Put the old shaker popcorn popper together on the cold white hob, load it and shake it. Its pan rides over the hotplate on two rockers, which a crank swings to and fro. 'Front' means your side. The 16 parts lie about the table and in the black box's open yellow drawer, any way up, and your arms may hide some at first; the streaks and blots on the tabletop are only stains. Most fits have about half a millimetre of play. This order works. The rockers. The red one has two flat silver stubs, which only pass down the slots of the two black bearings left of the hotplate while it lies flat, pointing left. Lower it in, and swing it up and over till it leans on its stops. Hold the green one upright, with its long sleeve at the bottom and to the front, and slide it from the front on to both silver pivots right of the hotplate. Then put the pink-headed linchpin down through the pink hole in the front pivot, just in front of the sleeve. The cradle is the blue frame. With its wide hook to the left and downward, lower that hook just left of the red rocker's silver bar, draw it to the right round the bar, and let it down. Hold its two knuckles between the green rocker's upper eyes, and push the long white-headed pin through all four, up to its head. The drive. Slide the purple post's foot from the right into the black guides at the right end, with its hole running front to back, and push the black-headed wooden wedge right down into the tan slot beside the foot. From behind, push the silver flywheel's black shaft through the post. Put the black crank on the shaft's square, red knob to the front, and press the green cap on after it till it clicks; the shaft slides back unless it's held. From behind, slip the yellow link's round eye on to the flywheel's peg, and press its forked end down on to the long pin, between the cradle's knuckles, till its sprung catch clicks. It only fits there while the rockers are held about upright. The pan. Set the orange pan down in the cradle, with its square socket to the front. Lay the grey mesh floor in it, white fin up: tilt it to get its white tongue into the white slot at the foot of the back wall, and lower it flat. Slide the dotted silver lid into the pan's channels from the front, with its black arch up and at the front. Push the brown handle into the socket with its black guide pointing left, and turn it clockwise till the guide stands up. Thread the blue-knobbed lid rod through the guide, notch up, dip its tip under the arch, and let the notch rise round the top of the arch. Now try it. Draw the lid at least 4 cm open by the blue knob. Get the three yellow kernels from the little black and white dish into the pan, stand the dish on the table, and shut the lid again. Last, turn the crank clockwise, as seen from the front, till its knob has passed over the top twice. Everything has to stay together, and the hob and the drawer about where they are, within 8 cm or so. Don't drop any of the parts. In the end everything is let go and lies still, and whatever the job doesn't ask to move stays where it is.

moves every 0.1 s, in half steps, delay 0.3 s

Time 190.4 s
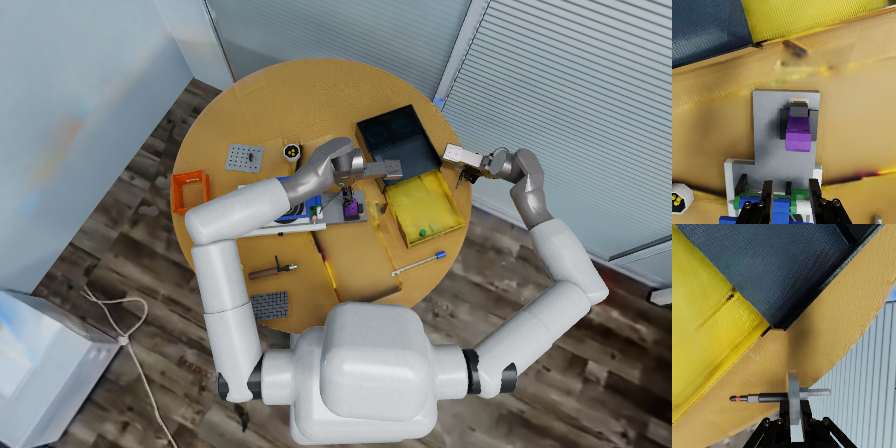C573 R603785384487590541536466587010e631715280 L509768354508599510517508402033e442682299

R453440509497494510491 L442468494511492489500e433480451
R449442508495492510491 L464480499508494495500
R445442508495492510491 L488494499
R443444508497492510491
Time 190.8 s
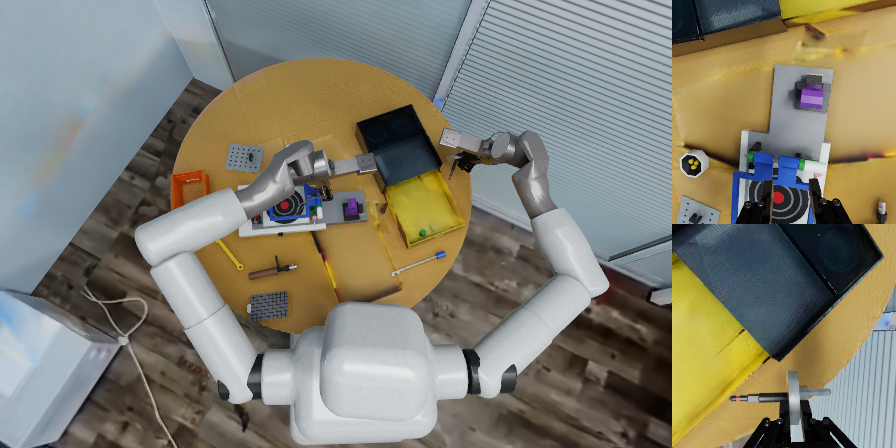C573 R593771385479590537533471590010e629710283 L495758353516597520525516404033e424679291

R441450506497490512491 Le511476493
R438454504495490512491 Le513470493
R440456504495490512491 L496496504
R436460503497490512491
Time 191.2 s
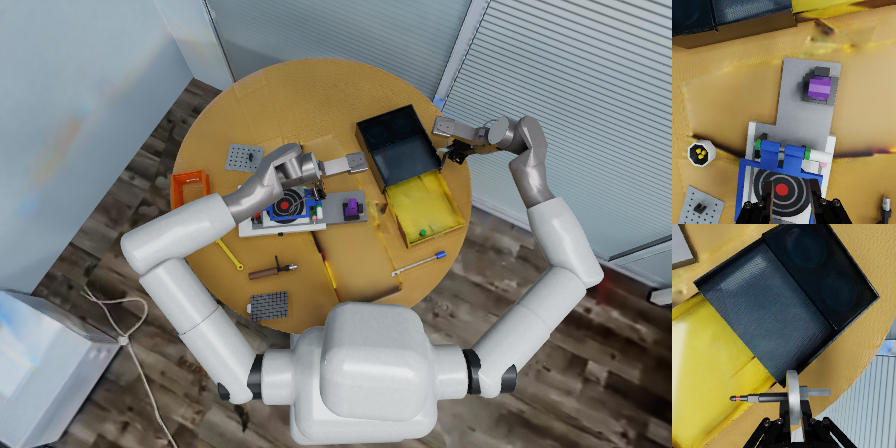C573 R582761386471590532529477593010e625707287 L493756353517596523527517405033e420678288

R432466501495488512491
R432470499495488512491e470476524 Le512478495
R430476499495488512491e470478522 Le515474493
R434484497495488510491 L494498504
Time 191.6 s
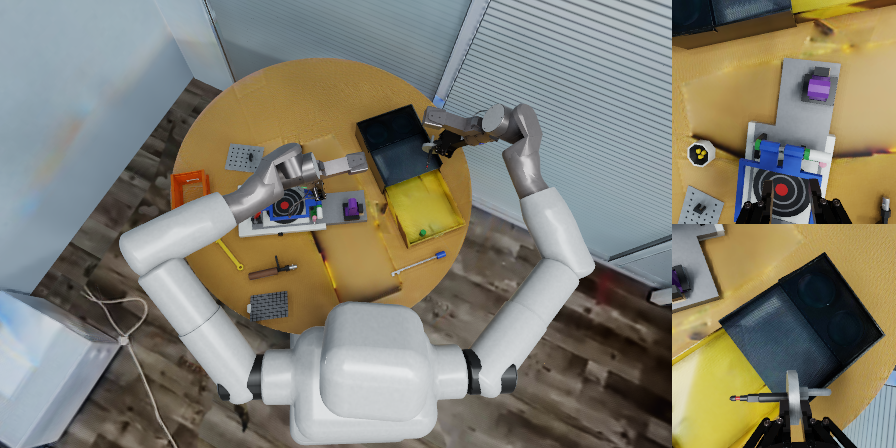C573 R572755386463589527525482595010e621705291 L492756353517596523526518405033e421675287

R432488495495488512491 L496500502
R430498493495488512491
R428508491495486514491 Le512482495
R429512489495486512491 Le514478495
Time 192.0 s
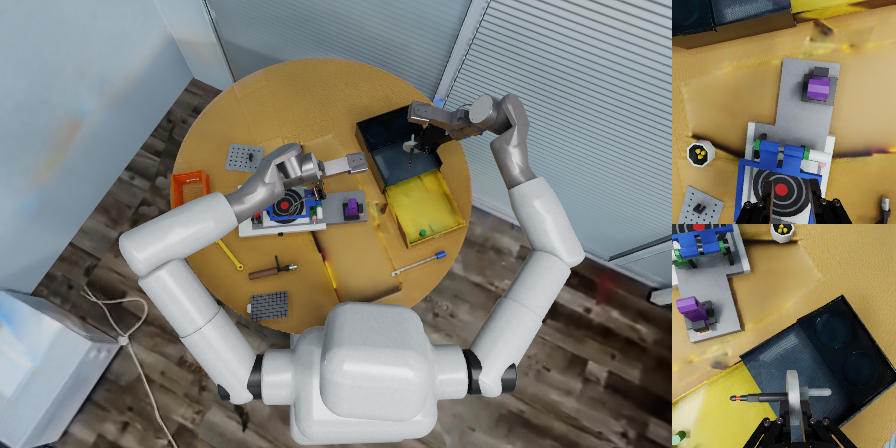C573 R556750385452586518517489598010e614702296 L492756353517596523527518405033e423671286

R435520489495488512491e471500516 L498498504
R433526487495488512491e469502516
R445530490495490508491
R443536488495488510491
